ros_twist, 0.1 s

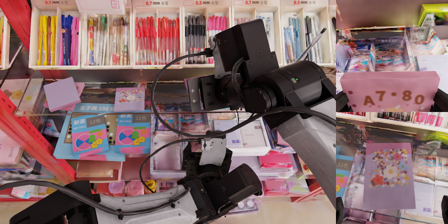R 343 -105 317, 65 12 -75, 20 -98 1, 97. L 284 -98 157, 94 -1 -35, -2 -100 -2, 74. Camera 5 8 712, 57 -2 -82, -2 -100 1

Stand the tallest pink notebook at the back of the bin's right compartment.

right_twist: {linear: {x: 0.000, y: 0.000, z: 0.000}, angular: {x: 0.00, y: 0.00, z: 0.00}}
right_gripper: {position: 0.098}
left_twist: {linear: {x: 0.019, y: -0.002, z: -0.045}, angular: {x: -0.03, y: 0.01, z: -0.02}}
left_gripper: {position: 0.067}
